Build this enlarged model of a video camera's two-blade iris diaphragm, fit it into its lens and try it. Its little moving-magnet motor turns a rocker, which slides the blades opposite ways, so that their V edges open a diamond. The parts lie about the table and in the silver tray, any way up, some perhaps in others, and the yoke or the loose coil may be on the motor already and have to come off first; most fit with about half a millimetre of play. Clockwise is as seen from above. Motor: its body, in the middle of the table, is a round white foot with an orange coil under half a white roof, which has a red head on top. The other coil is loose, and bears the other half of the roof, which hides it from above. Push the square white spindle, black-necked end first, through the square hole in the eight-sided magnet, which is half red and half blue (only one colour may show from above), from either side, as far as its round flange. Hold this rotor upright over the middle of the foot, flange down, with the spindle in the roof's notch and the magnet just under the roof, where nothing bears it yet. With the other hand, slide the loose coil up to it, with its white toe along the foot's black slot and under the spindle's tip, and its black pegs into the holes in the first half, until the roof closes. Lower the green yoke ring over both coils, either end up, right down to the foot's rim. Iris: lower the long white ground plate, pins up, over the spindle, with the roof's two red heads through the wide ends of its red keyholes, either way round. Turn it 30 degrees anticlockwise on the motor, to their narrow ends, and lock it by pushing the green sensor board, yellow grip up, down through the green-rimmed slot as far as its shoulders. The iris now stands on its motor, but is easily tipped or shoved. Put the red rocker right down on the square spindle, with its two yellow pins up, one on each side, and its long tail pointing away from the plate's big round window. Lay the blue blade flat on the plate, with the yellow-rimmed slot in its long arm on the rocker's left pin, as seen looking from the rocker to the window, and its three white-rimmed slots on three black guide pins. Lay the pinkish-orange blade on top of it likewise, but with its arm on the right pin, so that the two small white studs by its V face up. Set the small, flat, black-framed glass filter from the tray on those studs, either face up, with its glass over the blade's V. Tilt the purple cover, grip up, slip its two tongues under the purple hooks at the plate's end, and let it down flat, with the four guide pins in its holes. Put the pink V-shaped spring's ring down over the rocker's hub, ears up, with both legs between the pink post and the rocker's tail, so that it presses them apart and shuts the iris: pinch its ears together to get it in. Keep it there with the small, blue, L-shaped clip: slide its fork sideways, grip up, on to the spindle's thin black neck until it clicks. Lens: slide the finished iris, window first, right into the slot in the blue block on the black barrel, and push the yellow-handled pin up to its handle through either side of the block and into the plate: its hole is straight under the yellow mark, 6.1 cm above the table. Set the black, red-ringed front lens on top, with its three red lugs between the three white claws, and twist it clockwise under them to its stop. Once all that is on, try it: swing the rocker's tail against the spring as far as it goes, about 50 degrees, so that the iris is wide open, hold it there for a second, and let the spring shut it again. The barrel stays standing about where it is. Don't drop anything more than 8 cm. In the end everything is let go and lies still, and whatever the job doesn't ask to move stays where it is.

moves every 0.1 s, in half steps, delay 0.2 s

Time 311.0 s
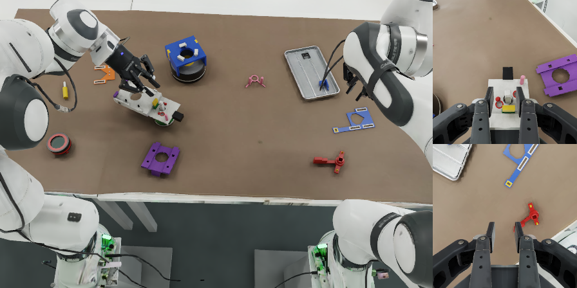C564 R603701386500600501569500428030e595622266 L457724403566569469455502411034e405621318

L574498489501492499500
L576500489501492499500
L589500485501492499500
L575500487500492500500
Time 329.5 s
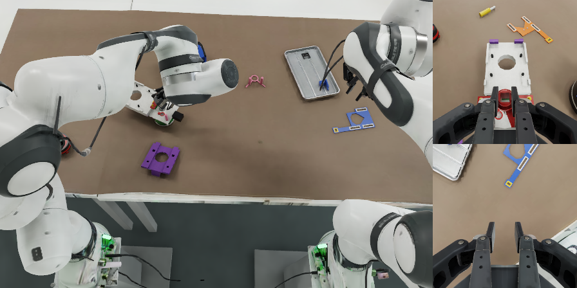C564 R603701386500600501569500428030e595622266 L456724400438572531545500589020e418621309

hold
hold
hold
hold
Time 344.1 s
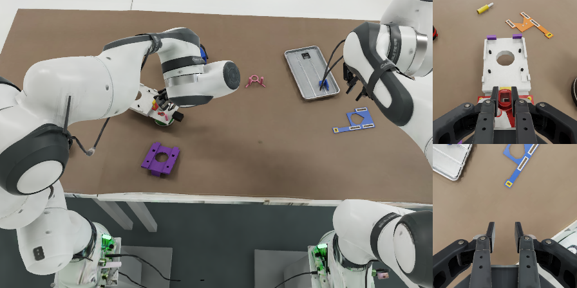C564 R603701386500600501569500428030e595622266 L457727401437572531547503588020e420622310

hold
hold
hold
hold
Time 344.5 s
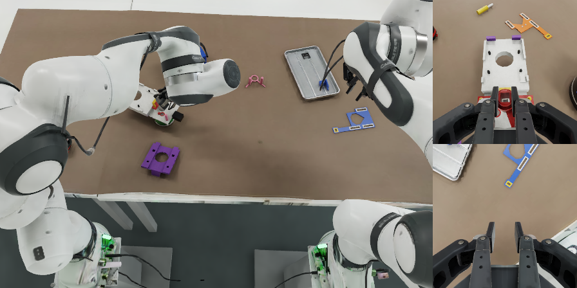C564 R603701386500600501569500428030e595622266 L457726401438572531546502589020e420621310

L500504500
L501506501
L501510501
L500512503
L500514503
L500518503
L500520503
L500524503
L500526503
L501528501
L503528503
L503530503
L503528503
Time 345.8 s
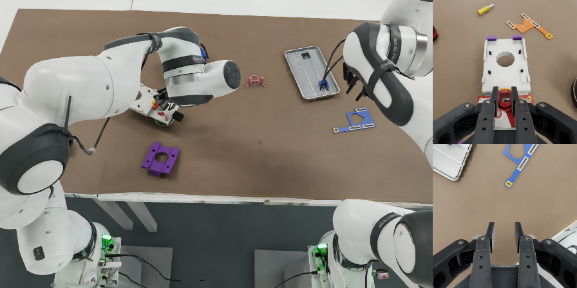C564 R603701386500600501569500428030e595622266 L457727401437571530546503589020e420622310

L504526504
L503524503
L503524503
L503524503
L501524504
L501524504
L500524503
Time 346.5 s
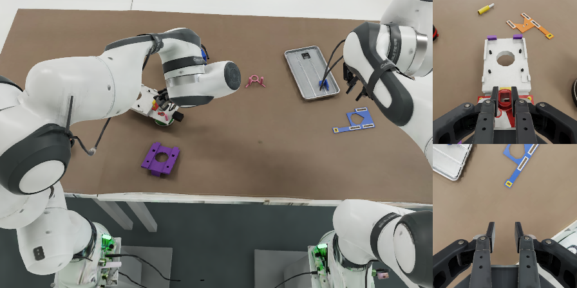C564 R603701386500600501569500428030e595622266 L457727401437571530546503589020e421622310

L501524501
L501524501
L501524501
L501524501
L501524501
L501518501
L500512500
L500508500
L500502500
L500496500
L500490500
L500490500
L500490500
L500490500
L500490500
L500490500
L500490500
L499490501
L499492501
L497494500
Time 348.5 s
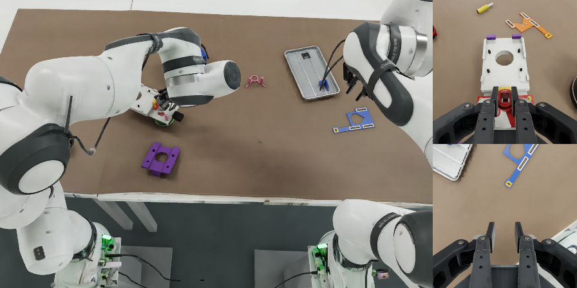C564 R603701386500600501569500428030e595622266 L458727401437572531546502589020e420622310

L497496500
hold
hold
hold
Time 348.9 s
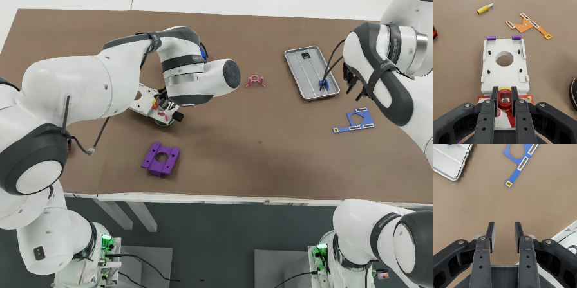C564 R603701386500600501569500428030e595622266 L457726401438572531546502589020e420621310

hold
L501504501
L501506501
L503510503
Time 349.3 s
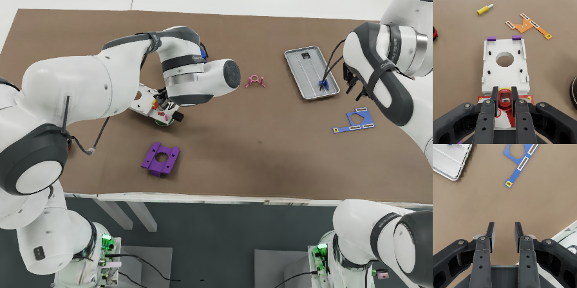C564 R603701386500600501569500428030e595622266 L457726401437572531546503589020e420621310

L503512503
L501514504
L501518504
L503520506
L503524506
L504526504
L506528506
L506528506
L507528507
L507526507
L507524507
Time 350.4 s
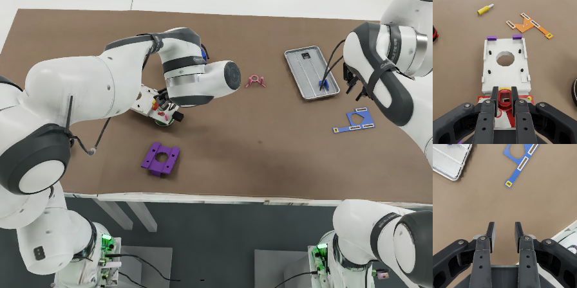C564 R603701386500600501569500428030e595622266 L457727401437571530546504588020e421622310

L507522507
L507520507
L504518504
L503512503
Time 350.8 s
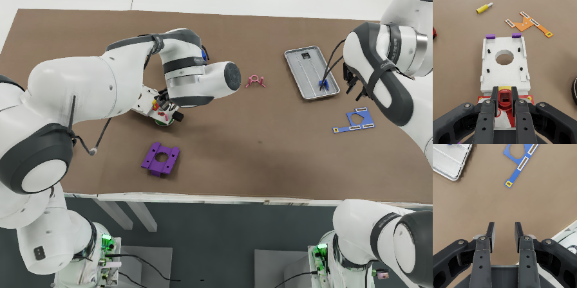C564 R603701386500600501569500428030e595622266 L457728401437571531547504588020e421622311

L503506500
hold
hold
hold
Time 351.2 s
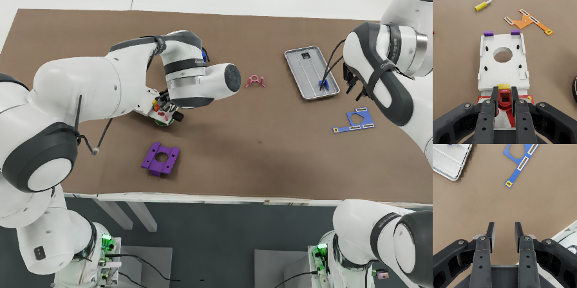C564 R603701386500600501569500428030e595622266 L458731402437571531547503588020e423622311

hold
hold
L501500499
L501502499
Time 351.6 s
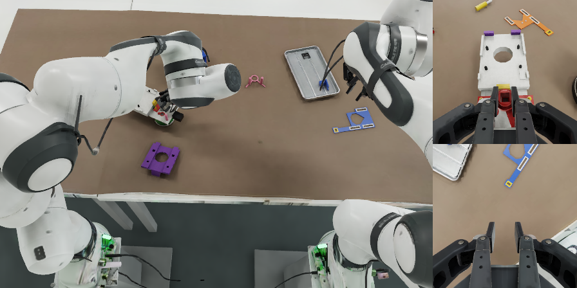C564 R603701386500600501569500428030e595622266 L458731402437571531546503589020e423622311

L499506499
L500508497
L499510496
L499514496
L497514497
L496516496
L496516496
L496516496
L496516496
L496516496
L496516496
L497516494
L497516494
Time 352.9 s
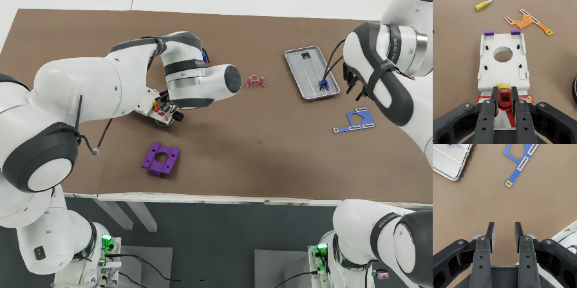C564 R603701386500600501569500428030e595622266 L458731401437571531546502589020e423622311

L497516494
L497516494
L497516494
L497516494
L497516494
L497516494
L497510494
L497504494
L497496494
L497490494
L497490494
L497490494
L497490494
L497490494
L496490496
L496490496
L497492497
L497494497
L497496497
L497498497
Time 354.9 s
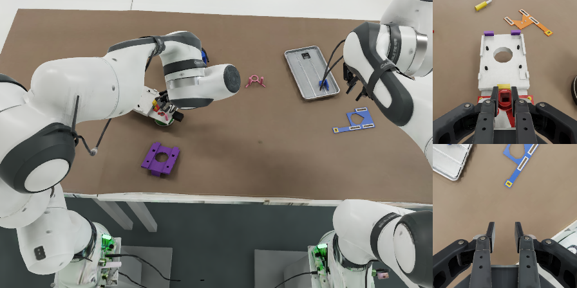C564 R603701386500600501569500428030e595622266 L458730401438572531547502588020e422622311

hold
hold
hold
L497504500
L497506500
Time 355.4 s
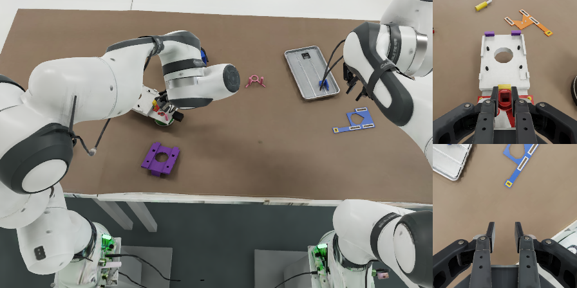C564 R603701386500600501569500428030e595622266 L458730401438572531547502589020e421622310

L499508501
L499510501
L500510503
L500510503
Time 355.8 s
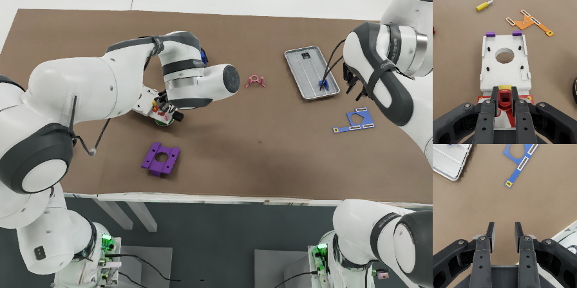C564 R603701386500600501569500428030e595622266 L457730401437571531546502589020e421622311

L503510503
L504512501
L506512503
L507512504
L506512506
L504514507
L504514507
L503516506
L504516504
L504516504
L506516506
L506516506
L504514504
L504510504
L504506504
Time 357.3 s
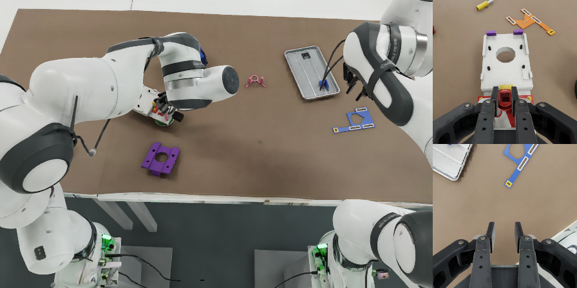C564 R603701386500600501569500428030e595622266 L457731400437572531547503588020e422622311

L504504504
L504504504
L503502503
L503498503
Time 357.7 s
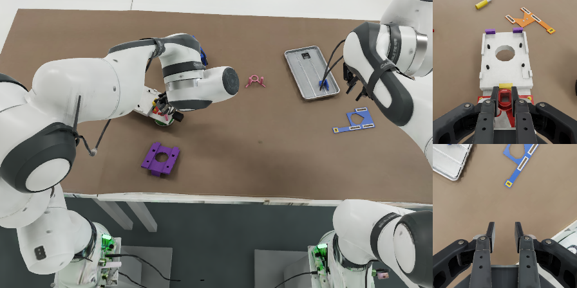C564 R603701386500600501569500428030e595622266 L457732401437572531547503588020e422622311

L503496503
L503496503
L503494503
L501496501
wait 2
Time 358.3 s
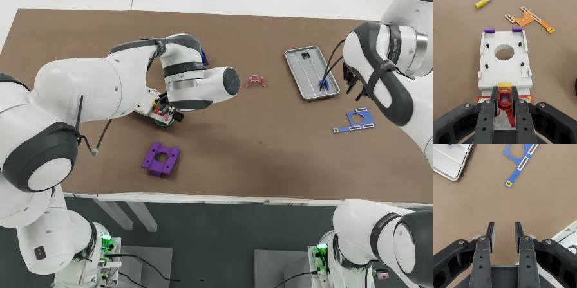C564 R603701386500600501569500428030e595622266 L457733401437572531547503588020e423622311

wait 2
L499500499501492499490
L499502499499484499490
L500504497499476499490
L499506499497474500490
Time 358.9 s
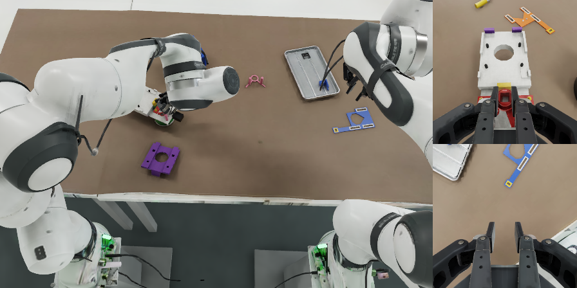C564 R603701386500600501569500428030e595622266 L457733401437572530545502589020e423623312

L500506500499472501490
L501508499499472501490
L501512499500480503490
L501516499499488501490
